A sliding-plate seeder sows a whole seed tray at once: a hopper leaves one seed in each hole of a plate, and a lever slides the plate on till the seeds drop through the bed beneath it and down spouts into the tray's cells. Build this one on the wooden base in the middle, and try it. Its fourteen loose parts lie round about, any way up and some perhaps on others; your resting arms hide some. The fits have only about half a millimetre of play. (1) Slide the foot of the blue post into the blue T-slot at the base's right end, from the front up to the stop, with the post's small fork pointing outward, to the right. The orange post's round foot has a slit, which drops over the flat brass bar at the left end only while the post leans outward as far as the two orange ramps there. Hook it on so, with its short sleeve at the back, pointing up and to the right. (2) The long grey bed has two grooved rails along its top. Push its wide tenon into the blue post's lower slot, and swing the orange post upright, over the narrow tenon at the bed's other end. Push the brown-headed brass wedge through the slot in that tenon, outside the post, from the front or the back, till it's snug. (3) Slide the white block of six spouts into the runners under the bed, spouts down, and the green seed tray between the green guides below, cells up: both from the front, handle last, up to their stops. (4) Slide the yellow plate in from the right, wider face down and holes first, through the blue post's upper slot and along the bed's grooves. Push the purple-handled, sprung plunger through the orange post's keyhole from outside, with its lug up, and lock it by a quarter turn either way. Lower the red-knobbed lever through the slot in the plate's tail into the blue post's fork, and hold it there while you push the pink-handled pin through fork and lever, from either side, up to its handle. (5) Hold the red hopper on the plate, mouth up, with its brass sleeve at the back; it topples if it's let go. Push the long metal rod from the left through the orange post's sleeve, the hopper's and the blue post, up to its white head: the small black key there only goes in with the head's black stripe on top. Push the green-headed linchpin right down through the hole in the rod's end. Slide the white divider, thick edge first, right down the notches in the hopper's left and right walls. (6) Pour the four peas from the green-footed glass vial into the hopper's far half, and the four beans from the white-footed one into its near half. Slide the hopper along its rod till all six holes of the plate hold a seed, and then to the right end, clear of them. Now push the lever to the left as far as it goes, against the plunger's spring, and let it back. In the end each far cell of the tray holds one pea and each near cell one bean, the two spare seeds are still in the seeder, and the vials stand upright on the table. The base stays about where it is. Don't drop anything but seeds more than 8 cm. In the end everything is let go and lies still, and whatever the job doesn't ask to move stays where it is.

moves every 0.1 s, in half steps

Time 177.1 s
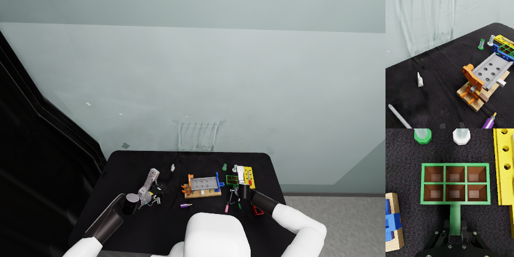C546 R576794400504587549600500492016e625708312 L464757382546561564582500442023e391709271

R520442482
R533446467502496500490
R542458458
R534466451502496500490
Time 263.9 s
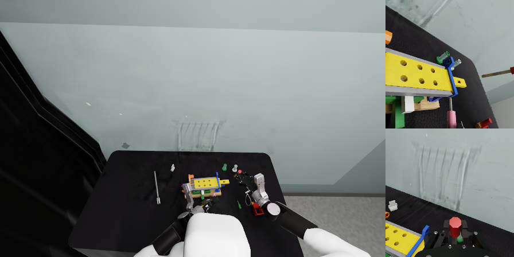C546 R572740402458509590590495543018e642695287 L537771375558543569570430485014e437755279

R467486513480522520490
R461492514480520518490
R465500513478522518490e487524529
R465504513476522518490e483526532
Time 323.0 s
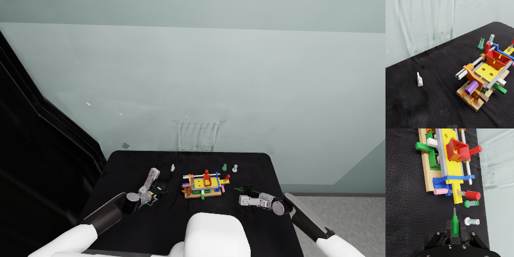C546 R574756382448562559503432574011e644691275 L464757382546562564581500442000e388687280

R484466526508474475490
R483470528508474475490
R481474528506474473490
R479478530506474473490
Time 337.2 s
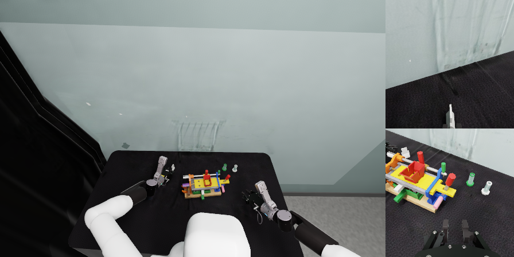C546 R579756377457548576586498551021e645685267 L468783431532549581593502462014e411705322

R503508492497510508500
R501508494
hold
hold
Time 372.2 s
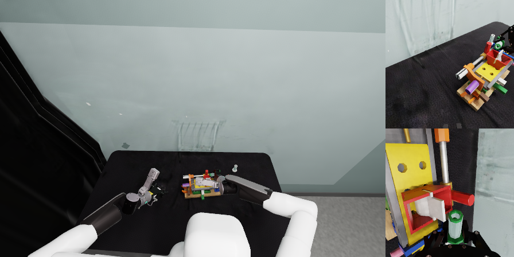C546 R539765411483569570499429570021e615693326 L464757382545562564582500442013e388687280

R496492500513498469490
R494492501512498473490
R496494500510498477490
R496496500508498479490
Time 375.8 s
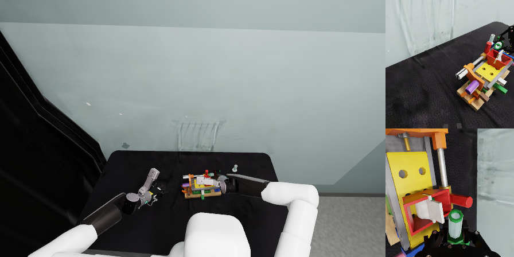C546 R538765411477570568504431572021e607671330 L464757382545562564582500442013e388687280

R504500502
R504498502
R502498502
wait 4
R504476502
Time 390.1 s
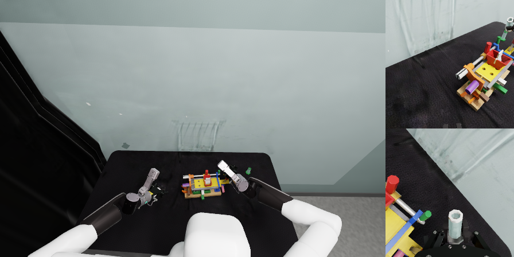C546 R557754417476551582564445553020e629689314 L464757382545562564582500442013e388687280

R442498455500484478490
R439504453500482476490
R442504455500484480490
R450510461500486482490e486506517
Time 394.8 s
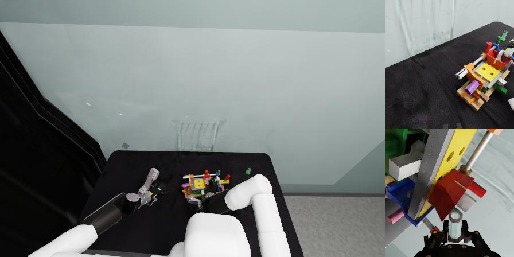C546 R540761401525533591454422542020e568674339 L464757382545562564582500442013e388687280

R495490507503498494490
R504500504497500514490
R504506502493500531490
R512510499489504537490
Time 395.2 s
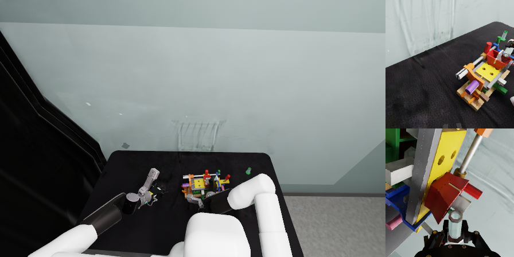C546 R539762402520538590463418543020e572672339 L464757382545562564582500442013e388687280

R510508501489504537490
R508506501489502537490
R508504501489502537490
R508502501489502537490e581504486
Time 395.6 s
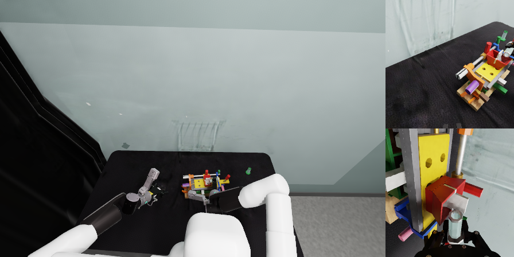C546 R539764402509549587486414550020e584670338 L464757382545562564582500442013e388687280

R506500501489502537490e587512484
R508504497490504539490
R504504496489504537490
R504504498489502537490
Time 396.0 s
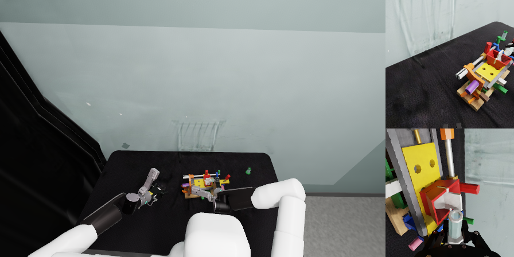C546 R539765401495556583509418556020e598672334 L464757382545562564582500442013e388687280

R504500500489502537490e578526471
R508498501494502521490e556526479
R508502497497504508490
R498502496
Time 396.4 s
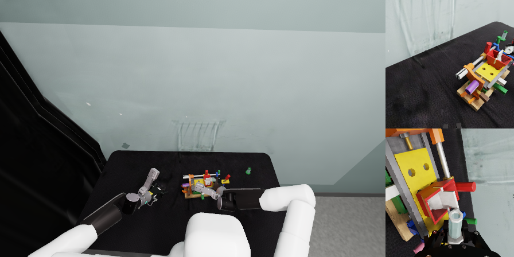C546 R540764402489558581520422559020e606674331 L464757382545562564582500442013e388687280

hold
hold
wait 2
R504476504
R509452507500502504490
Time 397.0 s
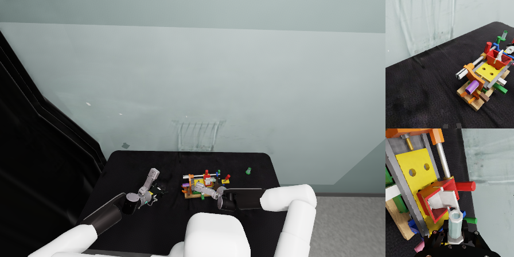C546 R540762401489558580521422559020e608674330 L464757382545562564582500442013e388687280

R527442528503508516490
R544452540502512526490e561506462
R541472534502512520490e551518469
R548484536502514522490
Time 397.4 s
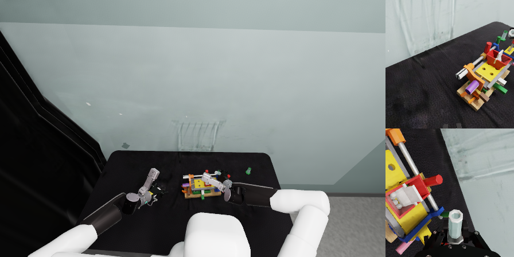C546 R547754408486555582536426556020e617673324 L464757382545562564582500442013e388687280

R548492540503514528490
R550492538502514522490
R548498536502512522490
R550498541503514528490
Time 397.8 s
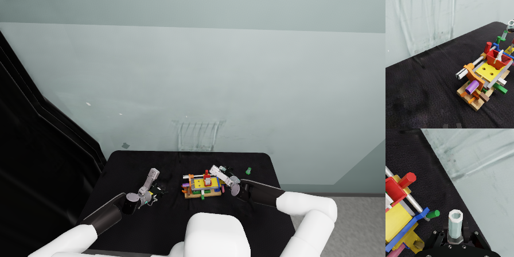C546 R555753415483551584554433551020e622676320 L464757382545562564582500442013e388687280

R550502536502514520490
R548502536500512520490
R550502541500512526490
R552500537502514520490
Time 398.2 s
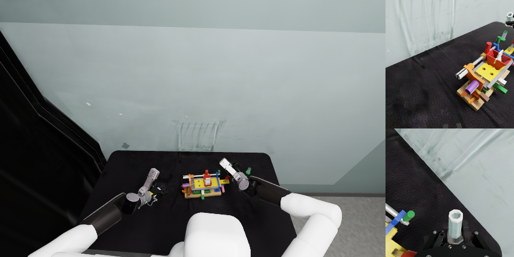C546 R564753423482547586568443546020e625680317 L464757382545562564582500442013e388687280

R547512534502514520490
R548520540503514528490
R547522532500512520490e507534493
R540536524500512520490e504542496
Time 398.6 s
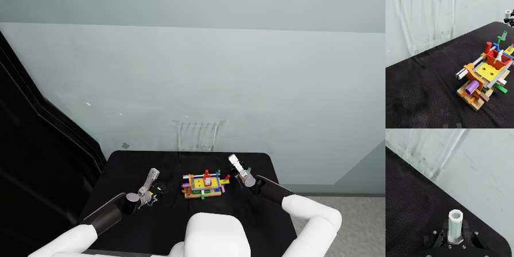C546 R572755429482543588580454539020e626685316 L464757382545562564582500442013e388687280

R533550527503514528490
R530550519500512520490
R519556512498510520490
R515560515501512528490
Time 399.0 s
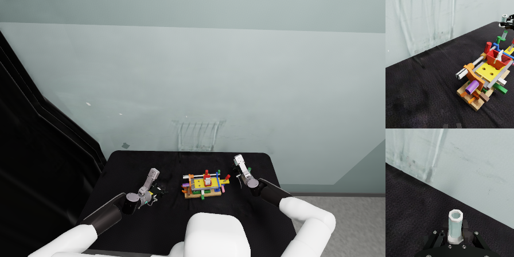C546 R577764434482539591590469531020e625693317 L464757382545562564582500442013e388687280

R515558507500510520490
R513562507500510520490
R511564513503514528490
R513558507500512520490
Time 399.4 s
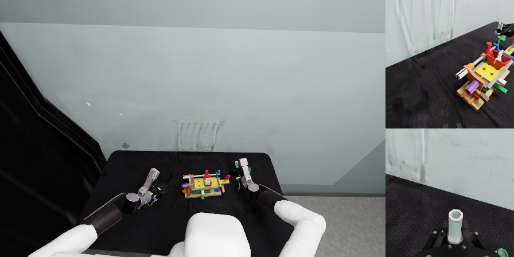C546 R580775436484535592596485523020e621703319 L464757382545562564582500442013e388687280

R508554503498508516490
R509544509502508518490
R509546507501508516490e478550496
R504540504499506512490
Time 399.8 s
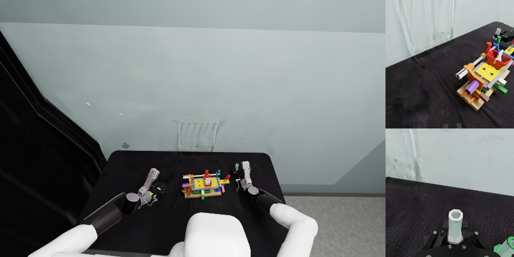C546 R582783437485532593598496517020e617711319 L464757382545562564582500442013e388687280

R504530504499504508490
R502524502501502506490
R502520502
R502518502500502502490
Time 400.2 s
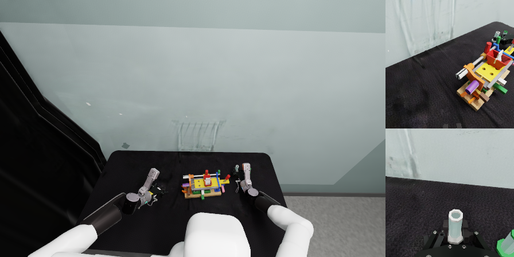C546 R583788437485532594599500516020e615715318 L464757382545562564582500442013e388687280

R500514502
R498514502
R498516500
R498512500
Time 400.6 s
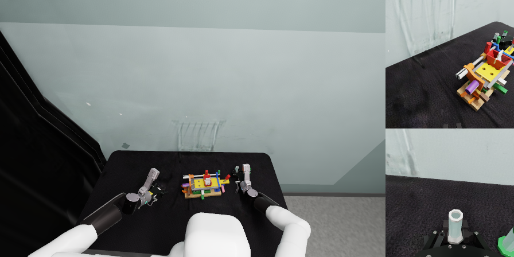C546 R583791438486532594599500515020e613717319 L464757382545562564582500442013e388687280

R498506500
hold
hold
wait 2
R498506500
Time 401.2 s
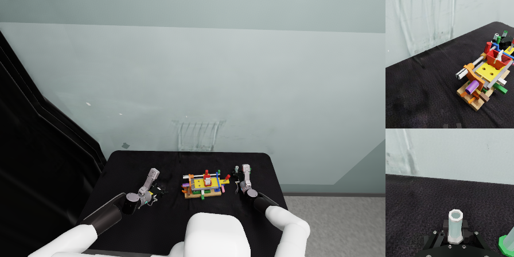C546 R583791438486532594599500515020e612718319 L464757382545562564582500442013e388687280

R498512500
R500512500
R500510500502500502490
R500510500
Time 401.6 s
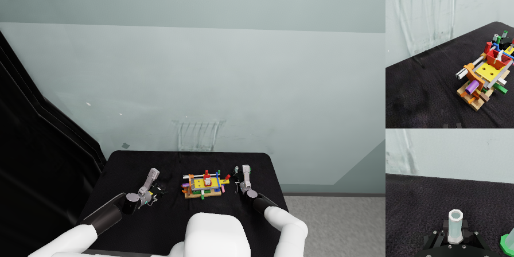C546 R583793438485530594599501515020e611719319 L464757382545562564582500442013e388687280

R500510498
R500504500
hold
hold
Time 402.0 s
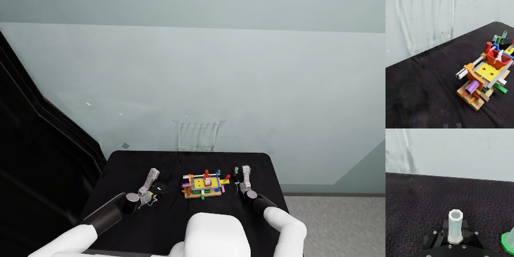C546 R583794438485530594599501515020e610720319 L464757382545562564582500442013e388687280

R500500500500500500514
R500500500500500500510
R500500500500500500508
hold
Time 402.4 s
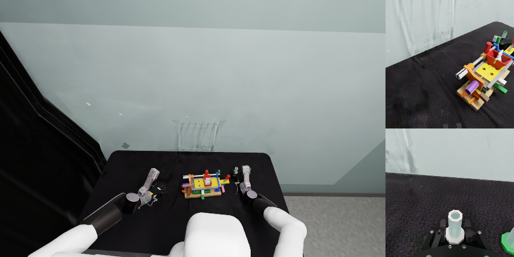C546 R583794438485530594599501515029e611720318 L464757382545562564582500442013e388687281

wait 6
R502494478 L518512498
R506486457 L536526495
R509476441498496498500 L557540487
R506466435496494498500 L563546486
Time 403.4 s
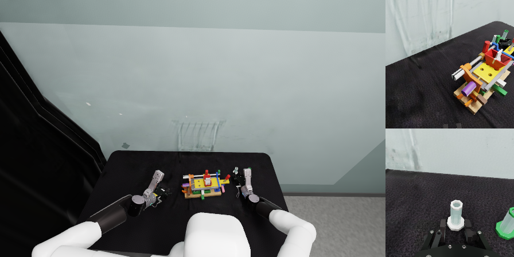C546 R584791429484531594599500516029e619715315 L471761382545561565582501443013e389688287

R504464437496494500500 L563546486
R500462440496492498500 L563546484498502498495
R498460438496488498500 L563546486498502500495
R497458442496488498500 L561546484
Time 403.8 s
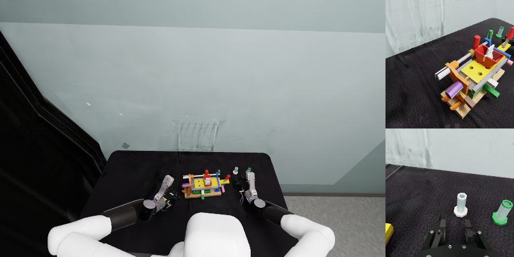C546 R583784417478534591597500523029e629707307 L482770380545561565582501443007e393691299

R499458442494490499500 L561546486
R496456440494490499500e543464444 L561548486
R498456440496490498500e539466440 L559546486
R498458440496490498500 L555542489498502500494
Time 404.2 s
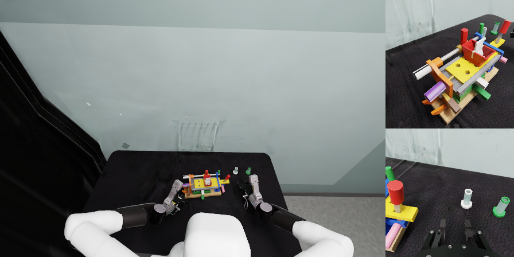C546 R582776405472538588595500530029e637699297 L493778378545562565582501442004e399696310

R496458438494488497500 L549540491498502500494
R499456442494488499500 L546536494
R499454442496490498500 L532526503
R498456440496490498500 L519514512
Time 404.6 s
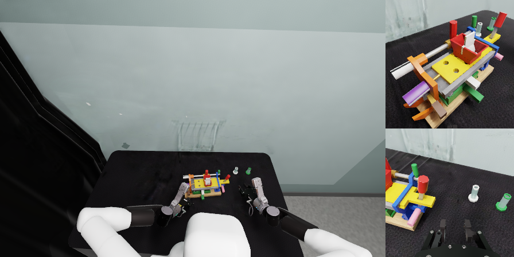C546 R581768393465542584592500538029e642692286 L501783378545562564581500442000e405700316

R496458440496490498500 L512508517
R501474466498494498500 L509504509
R499478472498496498500 L506502503
R497478468496494498500 L502502500
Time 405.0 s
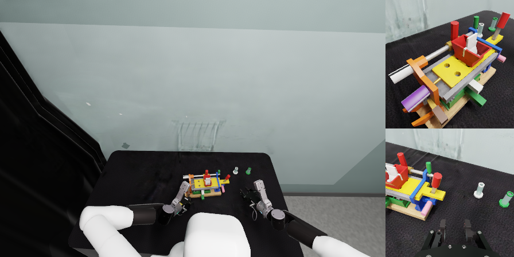C546 R580763385461545580590500543029e644688277 L502784380545562564581500442000e406701318

R499474468498494500500
R500476478500496500500
R500484480498496498500
R499490488
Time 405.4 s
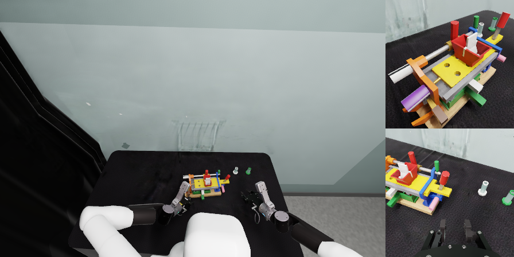C546 R580760380459547578589501546029e645686272 L502784380545562564581500442000e406701318

R501490492
R499490490
R499488488500498500500
R499488488
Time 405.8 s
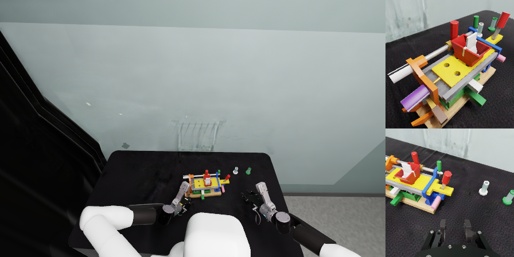C546 R580758378458547578588501547029e645685269 L502784380545562564581500442000e406701318

R499488488500498498500
R499492490
R500494496
R500496498
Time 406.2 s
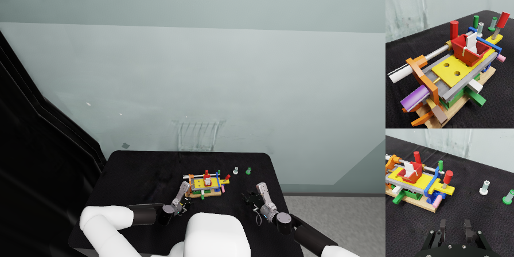C546 R580757377458547577588500548029e645684267 L502784380545562564581500442000e406701318

hold
hold
hold
L501500506
L499500512
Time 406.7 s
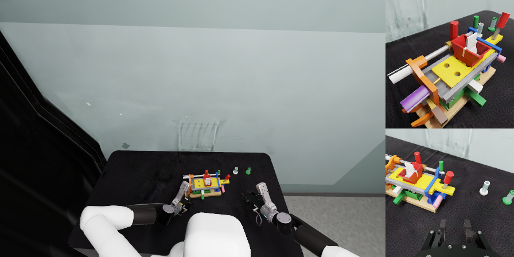C546 R580757376458547577588500548029e645684267 L502784381546562564581500442000e406701318

L499500512
L497498512
L499498512
L499498510
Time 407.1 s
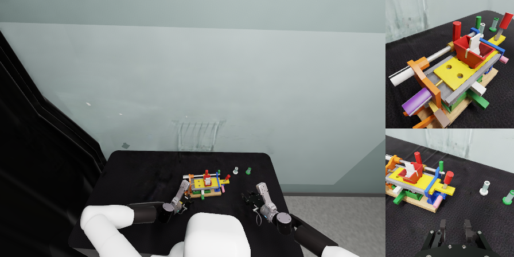C546 R580757376458547577588500548029e645684267 L502785382546562563581500441000e407701319

L499498506
L497496506
L497496506
L498496504
L498496504
L498498504
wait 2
L498498504
L499498506
L499498506
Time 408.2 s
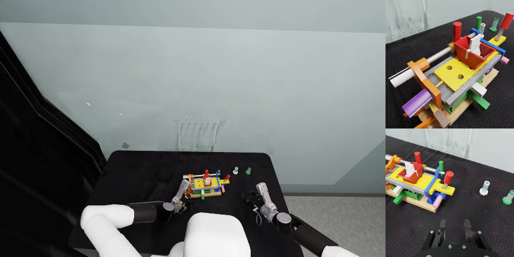C546 R580757376458547577588500548029e645684267 L502785383546563563581500442000e407701318

L498498504
L498498504
L500498504
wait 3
R479500512496504500500 L493486487
R458498526494508501500 L485476471
R433494532496508500500 L467468473
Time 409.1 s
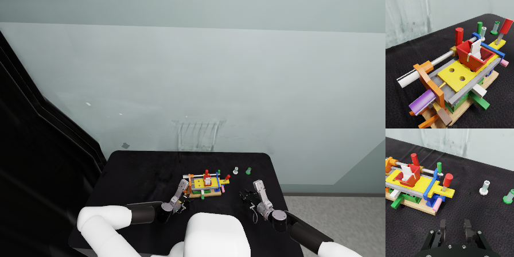C546 R576757380463550578591501543029e645686273 L499780382545561565582501442000e404699316

R429494535494510499500 L454468478
R425494533494508499500 L445464489
R423492537494508501500 L443464493
R425496537494510501500 L443464495
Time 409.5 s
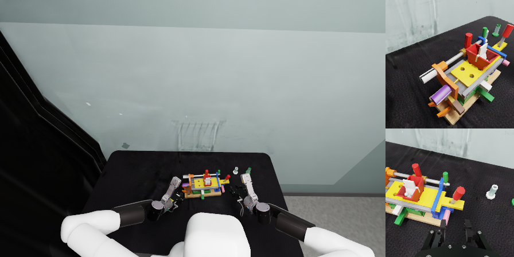C546 R565757386469554579594502535029e642689287 L490774381545562564581501442000e397693307

R427494537494510499500 L443466497
R427494537494510499495 L443464497
R427494539494510499495 L443464497
R429496539494510499500e445532579 L444464499
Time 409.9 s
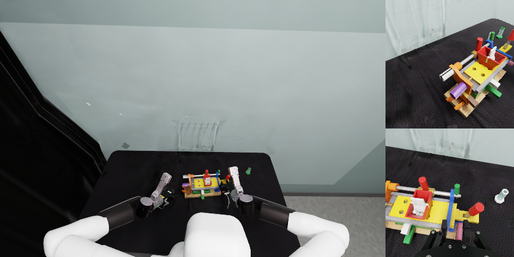C546 R552756393478558578597502526025e634693305 L478766382545562564581501442000e391689295

R429494539494512499500e439534576 L450468499500500498500
R429500537494512501500 L456470498
R429500535494510501500 L459474496
R456500520496506500500 L478486496
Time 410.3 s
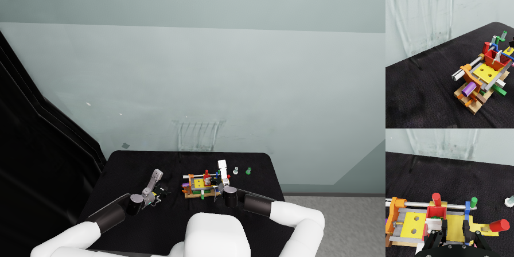C546 R538755401485562577598502517025e621699320 L468759383545561565582500442000e389687284

R464500519498506500500 L485492495
R468504523496508498500 L489496493
R460502522496506500500 L487496495
R470500519 L491498495
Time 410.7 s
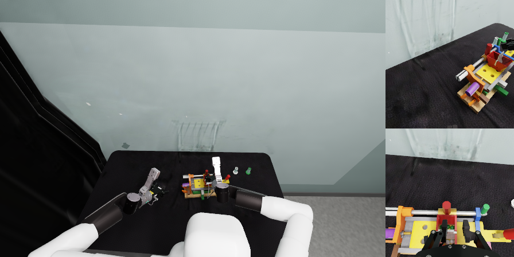C546 R532756405489564576599502513025e613700326 L465757383545561565582500442000e388687281

R477502514498504500500 L495498492
R487502509 L497502492
R489504507 L501504492
R493510509 L505506491
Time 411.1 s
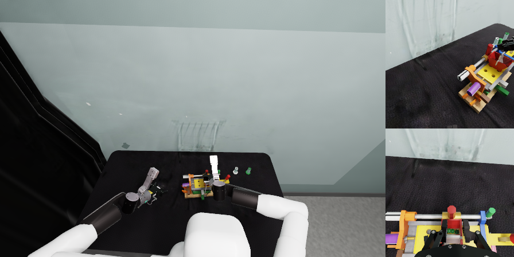C546 R530756407490564576599501511025e610701328 L464756383545561565582501442000e388687280

R493514509e489490509 L505506491
R493518507e489490509 L505506491
R495512509 L505506491
R495508507 L505506491
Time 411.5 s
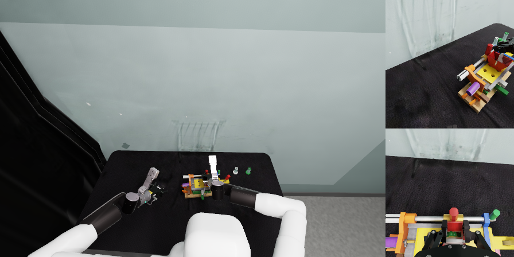C546 R529758408490564576599502511025e608700329 L464756383546561565582500442000e388687280

R496506502 L503504494
R498504500 L502504496
R498504500
R498504500
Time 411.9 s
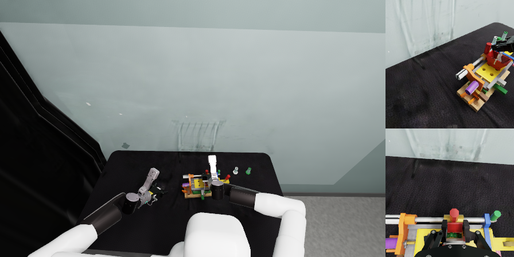C546 R529758409490564576599502511025e608700329 L464757382546562564581500442000e388687280

hold
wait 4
R499510510
R498518518
R500516516
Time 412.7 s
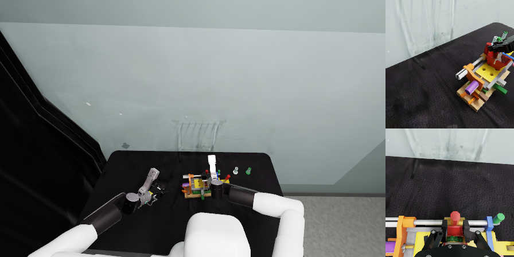C546 R528761411490564576599502511025e607701330 L464757382546562564581500442000e388687280

R499512514
R499510512
R499512512
R499510510
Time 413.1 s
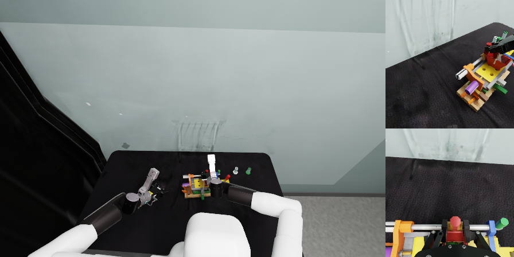C546 R528763413490564576599502511025e605702330 L464757382546562564581500442000e388687280

R499510510
R499510510
R499508508
R500504504
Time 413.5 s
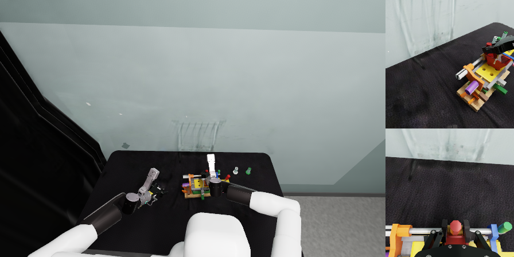C546 R528764415490564576599502511025e604702331 L464757382546562564581500442000e388687280

hold
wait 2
R490500499
R478500498
R480500498
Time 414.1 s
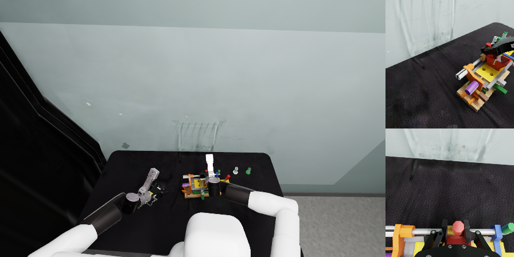C546 R525765415491565576599501511025e602703332 L464757382546562564581500442000e388687280

R482500498
R484498498
R480498496
R486498497
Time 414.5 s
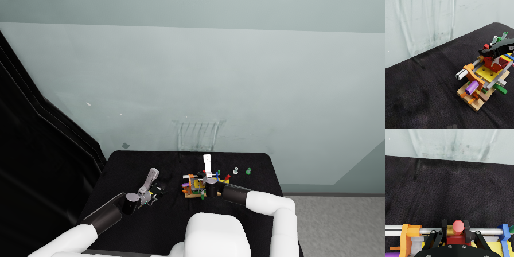C546 R522765414491565576599501511025e600703333 L464757382546562564581500442000e388687280

R488498499
R486498499
R482498500
R486498499
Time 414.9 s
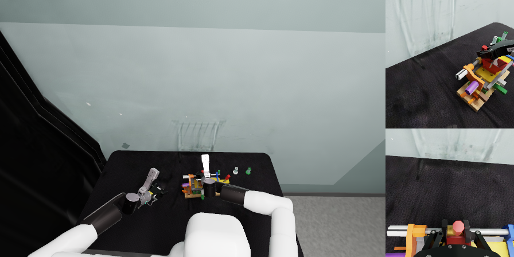C546 R520765414491565576599501511025e598703333 L464757382546562564581500442000e388687280

R494498499
hold
hold
hold
